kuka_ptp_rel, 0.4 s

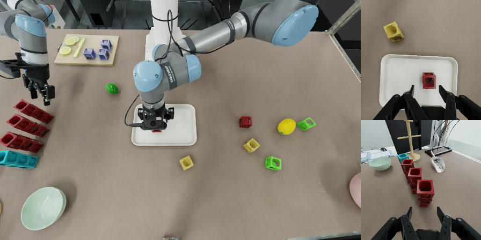R joints 27 -109 116 -63 70 100, 418 -565 93, 54 -32 -78, -50 -86 0, 72. L joints -34 -155 -61 -95 -113 -65, 527 -44 80, -1 1 -100, -1 -100 -1, 72. Camera 804 10 700, -41 7 -91, 5 100 5

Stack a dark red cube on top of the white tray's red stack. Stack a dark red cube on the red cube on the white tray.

R: PTP_REL {A1 5.92, A2 0.85, A3 0.36, A4 0.16, A5 10.26, A6 -4.69}
R: GRIP(71.5)
L: PTP_REL {A1 -0.38, A2 1.40, A3 -2.35, A4 1.08, A5 -0.25, A6 0.31}
L: GRIP(72.0)
